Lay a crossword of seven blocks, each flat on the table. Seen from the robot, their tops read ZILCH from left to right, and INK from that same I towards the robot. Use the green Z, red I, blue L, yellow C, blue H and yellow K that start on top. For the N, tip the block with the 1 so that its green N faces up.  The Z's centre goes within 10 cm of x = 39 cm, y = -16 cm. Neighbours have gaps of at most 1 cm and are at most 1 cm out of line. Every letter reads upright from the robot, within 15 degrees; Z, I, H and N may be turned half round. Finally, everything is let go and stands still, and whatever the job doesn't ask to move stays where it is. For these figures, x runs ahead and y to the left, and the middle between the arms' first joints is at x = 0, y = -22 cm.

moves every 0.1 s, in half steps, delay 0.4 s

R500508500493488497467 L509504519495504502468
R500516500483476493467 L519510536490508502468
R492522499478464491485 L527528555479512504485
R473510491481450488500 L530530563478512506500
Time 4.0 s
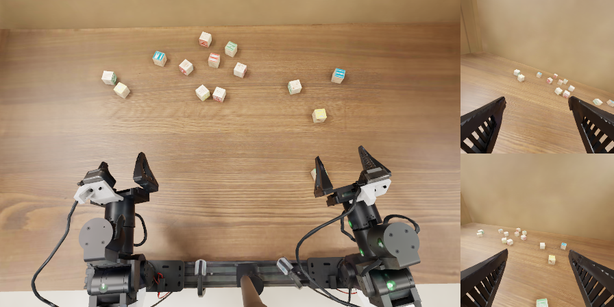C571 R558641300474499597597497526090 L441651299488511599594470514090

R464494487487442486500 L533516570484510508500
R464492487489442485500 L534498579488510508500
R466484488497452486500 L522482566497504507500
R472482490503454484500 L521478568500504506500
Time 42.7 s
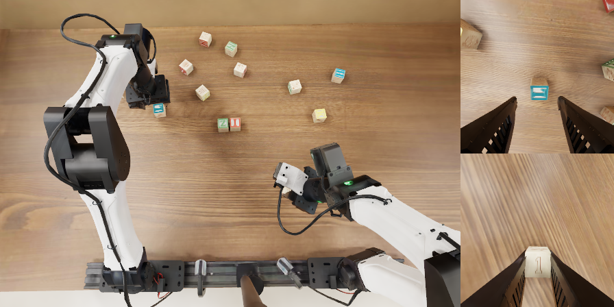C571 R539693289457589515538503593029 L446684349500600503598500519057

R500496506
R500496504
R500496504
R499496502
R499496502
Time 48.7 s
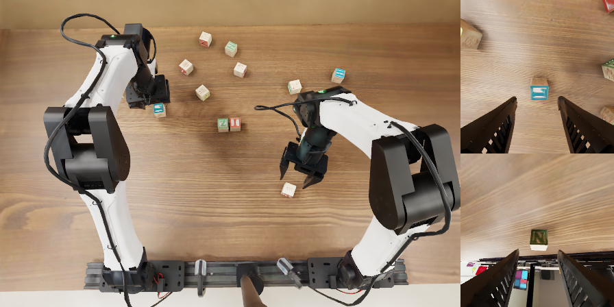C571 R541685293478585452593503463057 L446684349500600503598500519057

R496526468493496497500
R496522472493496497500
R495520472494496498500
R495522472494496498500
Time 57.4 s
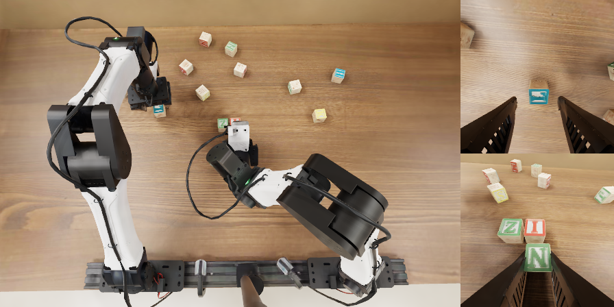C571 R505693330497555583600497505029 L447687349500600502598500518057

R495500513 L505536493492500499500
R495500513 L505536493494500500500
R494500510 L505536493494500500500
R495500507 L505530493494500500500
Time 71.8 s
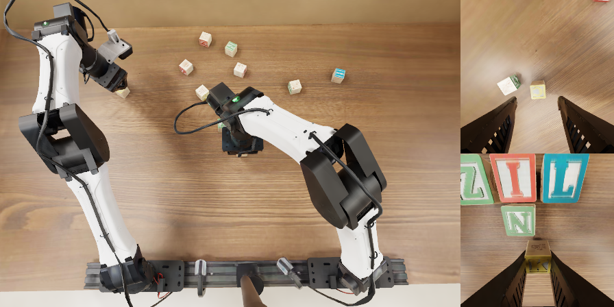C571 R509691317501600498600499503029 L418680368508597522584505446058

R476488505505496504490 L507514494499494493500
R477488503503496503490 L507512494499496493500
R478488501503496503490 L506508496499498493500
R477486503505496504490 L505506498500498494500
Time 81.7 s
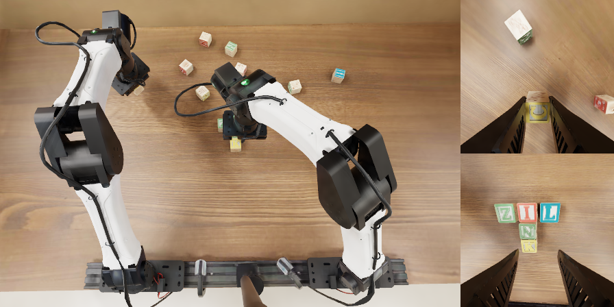C571 R510681325496600505600504502058 L434682362487597521570495571029

R549474529511502500500 L587470474507534494490
R540474523511502500500 L571470480507530494490
R539474521511500500500 L572470478507530494490
R541474522511500500500 L575470477507530494490
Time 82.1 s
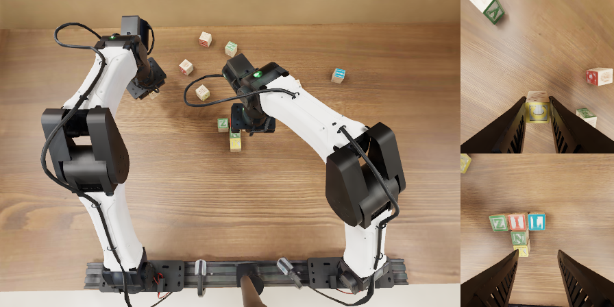C571 R515679330496600507600504500058 L445681360492597523579493561029

R547474526511502500500 L585472473507534494490
R539474521509502499500 L572470478507528494490
R537474520509500499500 L573472476507530494490
R537474524511500500500 L575472475507530494490
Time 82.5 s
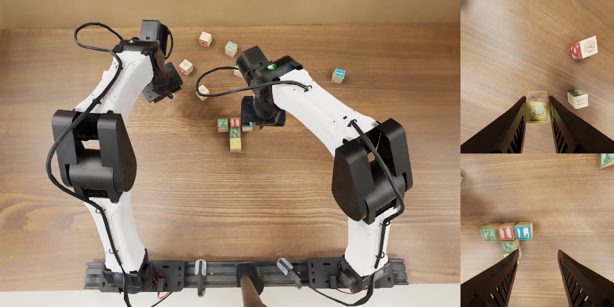C571 R522679335496599509600504498058 L457681357497597524587491549029

R545474532511502500500 L583472472505534493490
R537474526511500500500 L570470477505528493490
R533474529511500500500 L570470477506530492490
R534474534512500498500 L575470475506530492490
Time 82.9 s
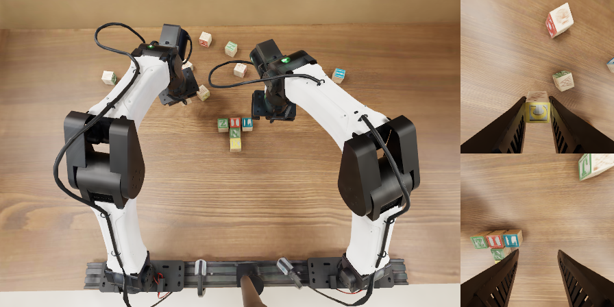C571 R528679339497599511600503496058 L469681354502597524593489536029

R541474541513502499500 L583470472506534492490
R533478535511502500500 L571470476506528492490
R534484534509500499500 L573470476506530492490
R533488535509500499500 L577470478503532493490
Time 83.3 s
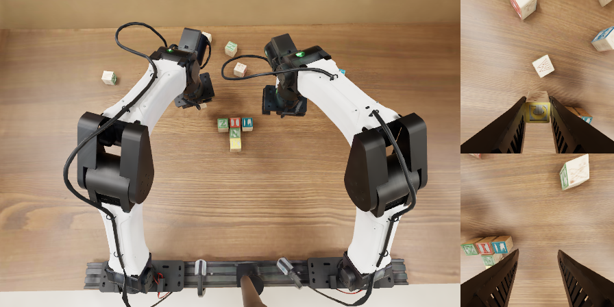C571 R535678342498599512600503495058 L480681352507597522597488523029

R540494539507502499500 L585470477503534493490
R533498529 L573472485506528492490
R533500529505500498500 L575482486504530491490
R534498532505500498500 L578492481499532493490
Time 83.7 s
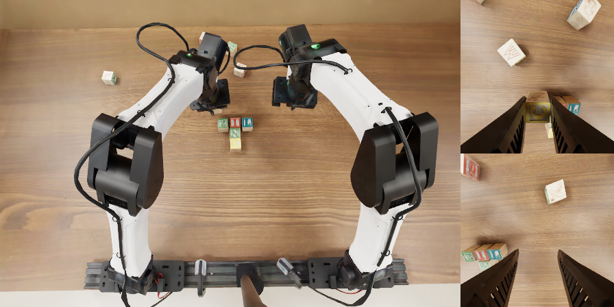C571 R542676349498599517600504493058 L493680347513597520599486507029

R542496539506502496500 L587494480499534493490
R533498531 L573498481498528495490
R538500529503502497500 L574504479496532494490
R541498532503502497500 L576508480496534494490
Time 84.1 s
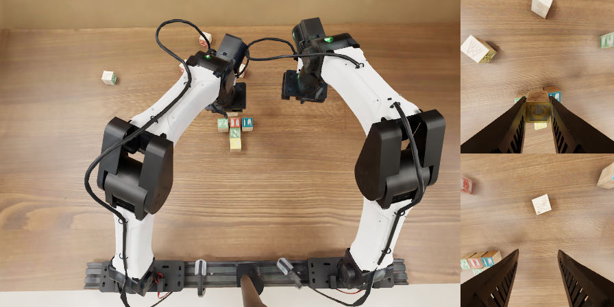C571 R547676352498598518600503491058 L503678345518597519598483495029

R546498535 L578510481496536494490
R556500541505504498500 L573524476493544495490
R561500545505504498500 L565536480491550496490
R544500534 L542530487493540497490
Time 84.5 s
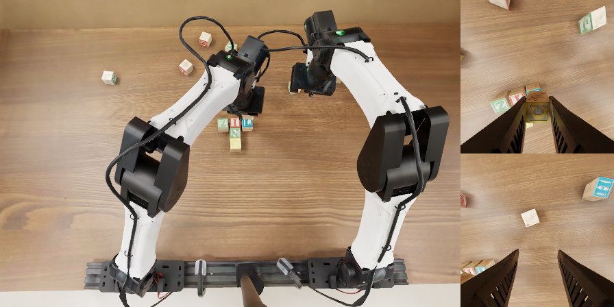C571 R554676358499598520599503489058 L515679343521597514596482481029

R546500535503502497500 L525516493507564499490
R550500541 L515498495520592498490
R540500534 L514488497521582496490
R550508536503502497500 L512490497524594499490
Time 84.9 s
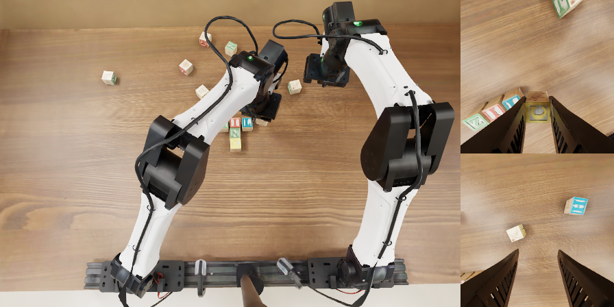C571 R564676365501597523599502485058 L525684340523597505591481463029

R549510538503502497500 L510490496526604500490
R538508533 L510490496522590499490
R538516529501502498500 L510492496524594499490
R532518527501502498500 L510494496524594499490
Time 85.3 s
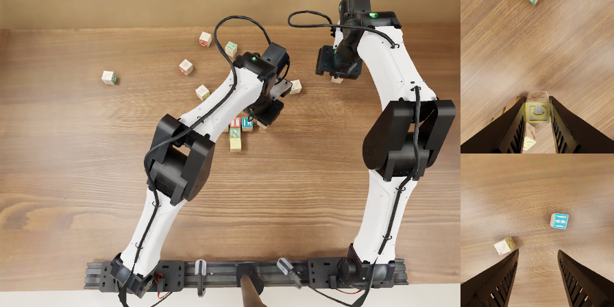C571 R572676371502597524599502484058 L525685340523597503572485432029

R529520525 L509494493522592500490
R518516514500502500500 L509494493516568498490
R511514509 L510504496510544498490
R506512507502502501500 L509514493503524499490
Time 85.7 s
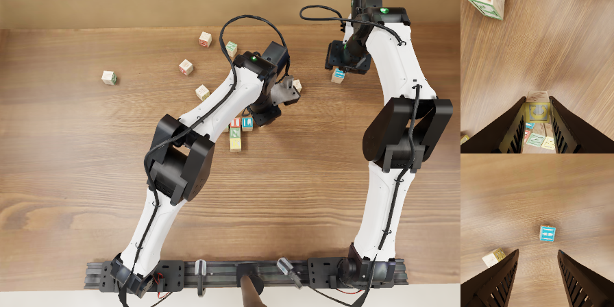C571 R579678377504597525598501482058 L526685340523597504535495406029

R503514508 L509520493498514499490
R506516507500504500500 L509524493496510498490
R506520502 L511520494497508497490
R505522504 L510514496499506497490
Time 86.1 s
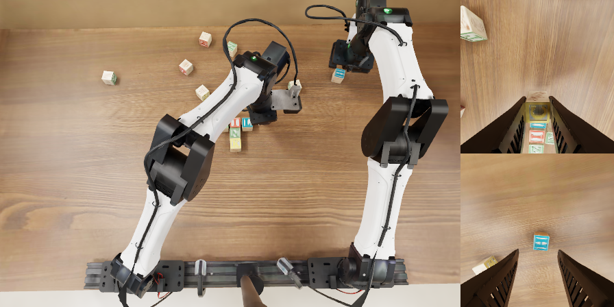C571 R582681379504597525598501481058 L526685340523597503510501400029

R503518503503506499500 L512512497499506497490
R502514505504506500500 L512514497499506497490
R502514494498506499500 L512510497500506496490
R501502492 L512504498500506496490
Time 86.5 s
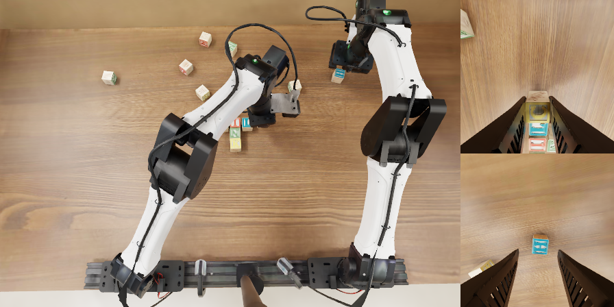C571 R583683380504597525598501480058 L525689340521598501508499400029

R502498494 L512498498502506494490
R500498496 L512498498500504494490
R500498496 L510498496500504496490
R500498496 L509500495500504496490
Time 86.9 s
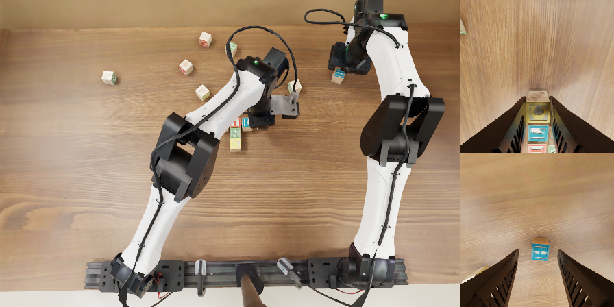C571 R583685380504597526598501480058 L525691340521598500508499400029

R500498496 L509500495
R500498496 L507500494
R500498496 L503500493
R499496497 L500502494
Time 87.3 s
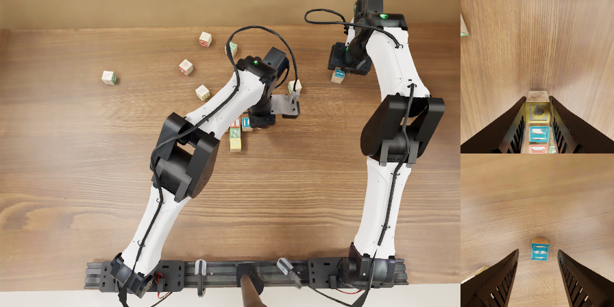C571 R583685380505597526598501478058 L526690340522598501507499400029

R498494499 L498502495
R498494499 L498502495
R497494501
R497492501 L499494502
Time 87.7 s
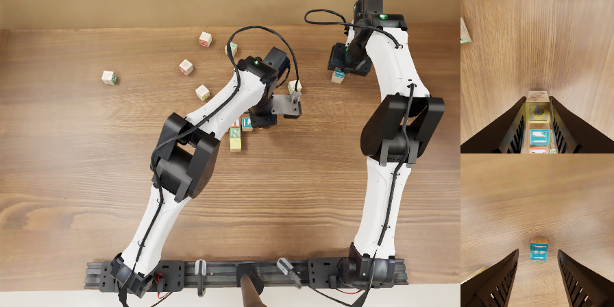C571 R583686380505597525597500477058 L527690340523597501506499400029

R498490504 L499494502
R498490504 L499494502
R498490504 L501494503
R498490504 L501494503
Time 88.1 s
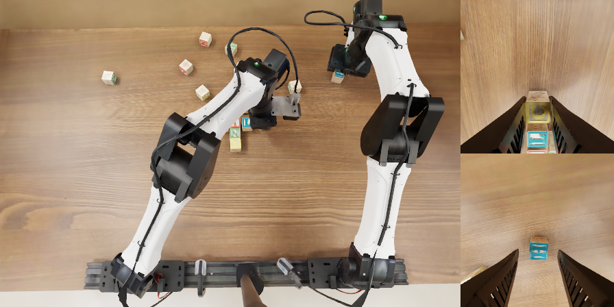C571 R583687379505597524597500477058 L527691339523597500506498400029

R498490504 L501494503
R499490502 L501494503
R501490503 L501494503
R501490503 L501494503
R499494502 L501494503
R499496502 L501494503
L501494503
L501494503
L501496503
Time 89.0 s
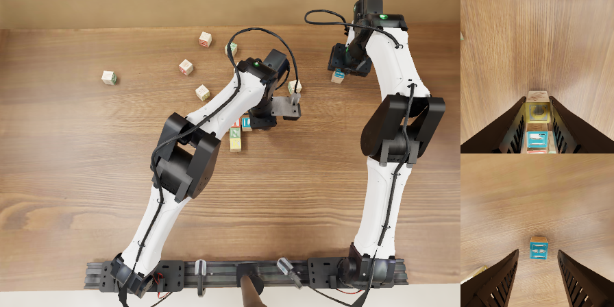C571 R583686379505597525597500477058 L527691339523597500506498400029

R502514501500502500500 L490496502
R503524499497504501500 L483498504
R503532497496506500500 L477498503
R502540494493506501500 L478498501
R503544493493506501500 L475496503
R503550493493506501500 L474496506
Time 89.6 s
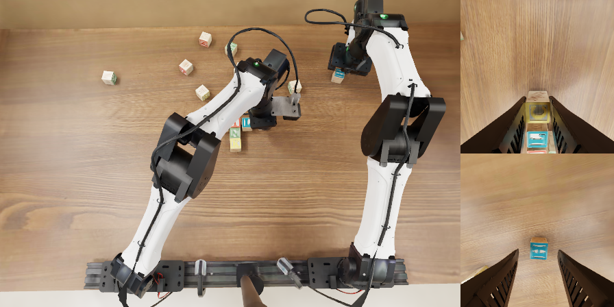C571 R583685380505596526597501477058 L527691339523597500506498400029

R503552493491506501500 L475496507
R503554488489504500500 L480500507499500502490
R502558490489504500500 L482504506
R502562490489502500500 L485504505
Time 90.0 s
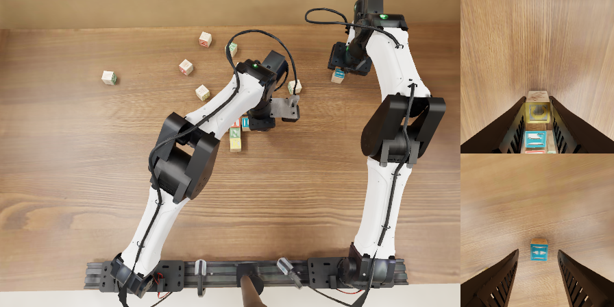C571 R583686381506596527597501475058 L525692338523597499505498400029

R502562490488502502500 L485504505
R501562487487502501500 L485504505
R502562486487502501500 L485504505
R501562487487502501500 L485504505
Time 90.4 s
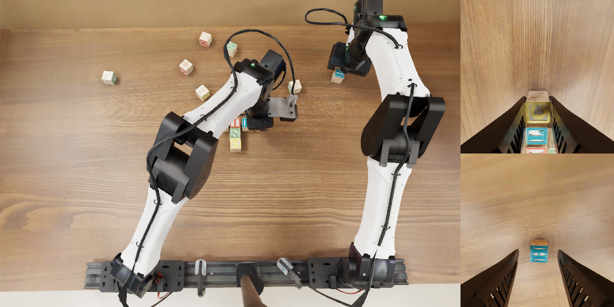C571 R583686381506596527597501474058 L525692339523597500504499400029

R501562487487502501500 L485504505
R501562487488502502500 L488504502
R502552490489502500500 L494504500
R500532494494502500500 L497504497
R502516496 L497504497
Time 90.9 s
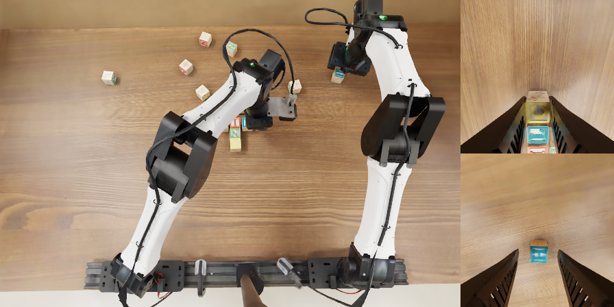C571 R583688380506597525597501474058 L523692339523597500505499400029

L499504497
L499504497
hold
hold
